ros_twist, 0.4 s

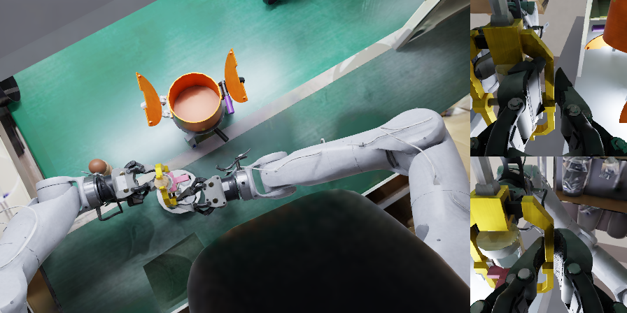R 297 122 169, 12 99 -4, -99 12 -2, 8. L 380 132 172, -11 -99 -10, 99 -11 2, 8. Camera 192 19 1037, 18 -7 -98, -37 -93 0

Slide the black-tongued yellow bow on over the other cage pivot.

right_twist: {linear: {x: 0.026, y: -0.004, z: 0.003}, angular: {x: 0.02, y: 0.05, z: 0.00}}
right_gripper: {position: 0.000}
left_twist: {linear: {x: 0.000, y: 0.000, z: 0.000}, angular: {x: 0.00, y: 0.00, z: 0.00}}
left_gripper: {position: 0.000}
